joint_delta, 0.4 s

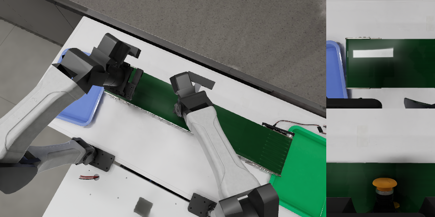R joints 41 110 85 -52 13 42, 293 -24 82, 32 -2 -95, -4 -100 1, 34. L joints -13 82 75 -64 -4 -10, 265 209 171, 33 -2 -94, -4 -100 0, 74. Camera 144 -12 755, 20 11 -97, 40 -92 -2

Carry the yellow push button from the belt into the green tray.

R458436520419496468466
